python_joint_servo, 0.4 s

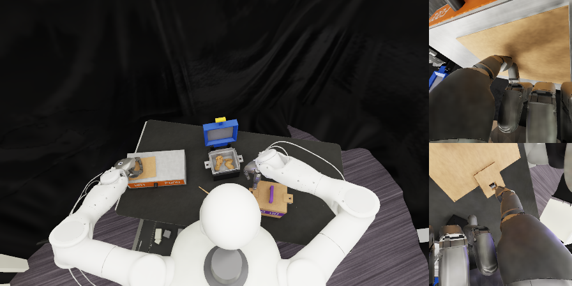R joints 101 -48 -20 103 -72 40 -16, 390 -141 170, -41 -9 -91, -87 -26 42, 55, tips -47 -66 205, -45 -134 203, -23 -72 106, -6 -78 95, 15 -80 89. L joints 97 -76 -37 83 -73 -8 -2, 483 421 98, 19 -34 -92, 91 41 4, 0, tips -37 95 191, -37 102 192, -18 76 104, 0 81 93, 21 83 87. Camera 10 32 1243, 48 1 -88, 2 -100 0
right.servo_j([1.759, -0.840, -0.342, 1.794, -1.263, 0.703, -0.274])
right.gripper.move(0.055)
right.move_thumb(-0.047, -0.066, 0.205)
right.move_index(-0.045, -0.134, 0.203)
right.move_middle(-0.023, -0.072, 0.106)
right.move_ring(-0.006, -0.078, 0.095)
right.move_little(0.015, -0.080, 0.089)
left.servo_j([1.696, -1.321, -0.638, 1.446, -1.268, -0.134, -0.028])
left.gripper.move(0.000)
left.move_thumb(-0.037, 0.095, 0.191)
left.move_index(-0.037, 0.102, 0.192)
left.move_middle(-0.018, 0.076, 0.104)
left.move_ring(0.000, 0.081, 0.093)
left.move_little(0.021, 0.083, 0.087)

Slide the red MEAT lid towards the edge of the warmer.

right.gripper.move(0.057)
right.move_index(-0.045, -0.133, 0.203)
left.servo_j([1.723, -1.472, -0.655, 1.609, -1.362, -0.128, -0.074])
